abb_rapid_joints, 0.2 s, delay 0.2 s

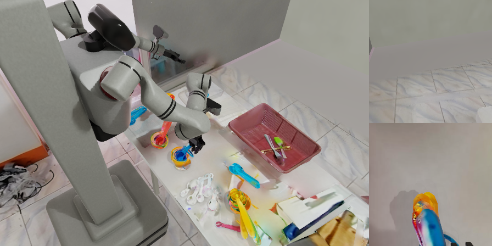R joints 30 98 -113 -93 -136 -109 218, 229 -272 50, -15 -14 -98, 8 -99 13, 12. L joints -14 -121 84 88 161 45 -173, 521 240 129, 80 -11 -59, -14 -99 -1, 63. Camera -220 -798 966, 41 55 -73, 80 -60 0
T_ROB_R: MoveAbsJ [30.1,98.0,-113.3,-92.9,-135.5,-109.1,217.9], vmax, fine, tool0;
T_ROB_R: g_MoveTo 12.5;
T_ROB_L: MoveAbsJ [-13.9,-120.8,83.5,88.2,161.0,45.0,-173.2], vmax, fine, tool0;
T_ROB_L: g_MoveTo 62.8;

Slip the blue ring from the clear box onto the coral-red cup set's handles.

T_ROB_R: MoveAbsJ [36.8,94.9,-107.7,-91.6,-130.4,-115.0,217.4], vmax, fine, tool0;
T_ROB_R: g_MoveTo 13.4;
